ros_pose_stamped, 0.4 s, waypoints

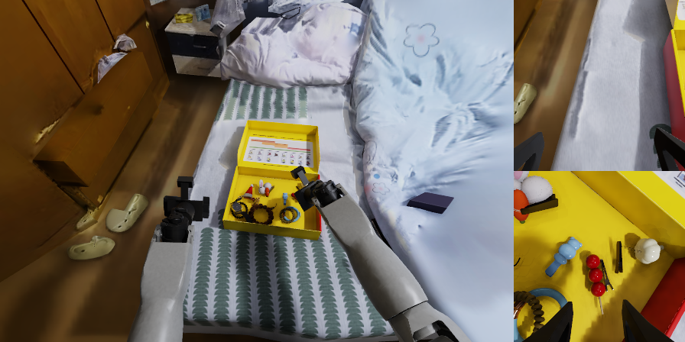R 648 -109 80, 53 17 -83, 49 -86 13, 40. L 596 277 156, 79 6 -61, -2 -99 -11, 89. Base. Camera 161 61 876, 60 -1 -80, -2 -100 -1
right_pose: {position: {x: 0.6483, y: -0.1088, z: 0.0804}, orientation: {x: -0.921, y: -0.264, z: -0.288, w: 0.010}}
right_gripper: {position: 0.0395}
left_pose: {position: {x: 0.5964, y: 0.2771, z: 0.1558}, orientation: {x: -0.895, y: 0.033, z: -0.442, w: 0.047}}
left_gripper: {position: 0.0891}
base: {forward: 0.0000, left: 0.0000, turn_left: 0.000}

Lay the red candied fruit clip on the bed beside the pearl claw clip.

right_pose: {position: {x: 0.6568, y: -0.0925, z: 0.0479}, orientation: {x: -0.906, y: -0.317, z: -0.281, w: 0.001}}
right_gripper: {position: 0.0306}
left_pose: {position: {x: 0.5964, y: 0.2770, z: 0.1559}, orientation: {x: -0.896, y: 0.032, z: -0.441, w: 0.047}}
base: {forward: -0.0001, left: 0.0000, turn_left: 0.000}
